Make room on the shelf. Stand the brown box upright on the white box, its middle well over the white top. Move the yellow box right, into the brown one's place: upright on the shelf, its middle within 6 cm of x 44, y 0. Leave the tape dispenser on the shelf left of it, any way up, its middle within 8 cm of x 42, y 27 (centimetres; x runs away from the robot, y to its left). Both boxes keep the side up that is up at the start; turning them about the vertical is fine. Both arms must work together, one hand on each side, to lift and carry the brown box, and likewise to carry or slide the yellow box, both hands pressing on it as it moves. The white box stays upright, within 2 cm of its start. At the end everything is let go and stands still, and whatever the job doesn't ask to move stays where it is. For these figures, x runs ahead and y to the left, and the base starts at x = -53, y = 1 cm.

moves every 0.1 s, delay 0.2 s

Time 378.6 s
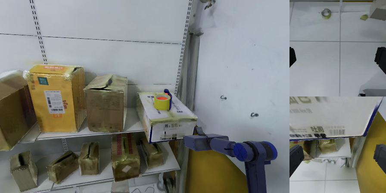C524 R562610383486555582599500517072e591644281 L372724310487579559598502520082e395655180 E489524

R476440496499500500500
R480446497499500500500
R484452498
R488459499
R490467499
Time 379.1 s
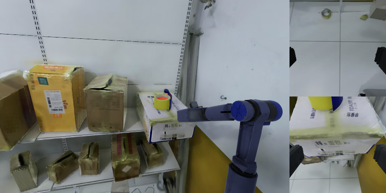C524 R551582381486557581599500517072e576624303 L372724310487579559598502520082e395655180 E489524

R492474499
R496486499
R499496500
hold
hold
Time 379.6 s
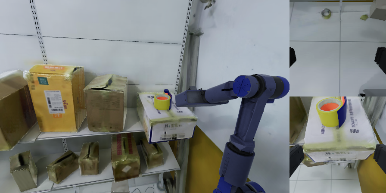C524 R547565381486556581599500517072e570610311 L372724310487579559598502520082e395655180 E489524

B505501500
B510501499
B514502499
B518503499
B518504499
B519504499
B519504498
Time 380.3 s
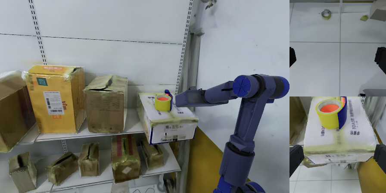C524 R546565384486557581599500517072e570609314 L372724313487579559598502520082e394655183 E489524

B519504498
B519504499
B519504499
B519503498
B519503498
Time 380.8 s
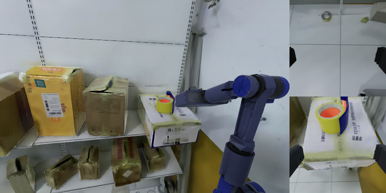C524 R551565387486557581599500517072e575610317 L376724316487579559598502520082e399655186 E489524

B519503498
B519504498
B519504498
B519504499
B519504499
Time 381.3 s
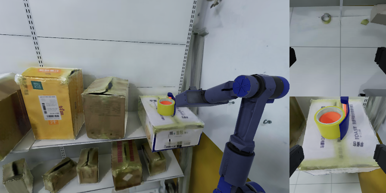C524 R548564384486557581599500517072e572608314 L374723312487579559598502520082e397654182 E489524

B519504498
B519504498
B519504498
B519504498
B519504498
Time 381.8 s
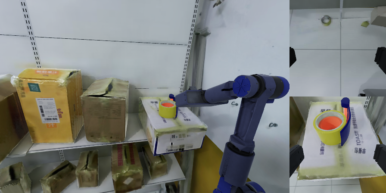C523 R546564383487557581599500516072e570608313 L371722313487579559598502519082e393653183 E489524

B519504499
B519504499
B518504499
B518504498
B518504498
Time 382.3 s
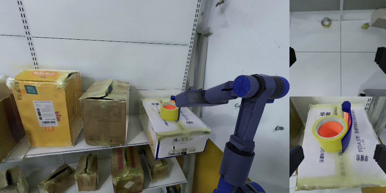C524 R548567383486557581599500517072e571612313 L373726312487579559598502520082e396657182 E489524

B519503498
B519503498
B519503498
B519504498
B519504498
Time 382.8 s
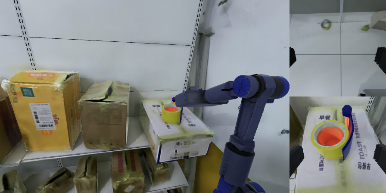C524 R548566383486557581599500517072e572611313 L373725312487579559598502520082e396656183 E489524

B519504498
B519504498
B519504499
B519504499
B519504498
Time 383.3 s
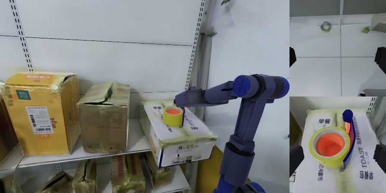C524 R543565380486557581599500517072e567609311 L368723309487579559598502520082e391654180 E489524

B519504498
B519504498
B519504498
B514503499
B509502499
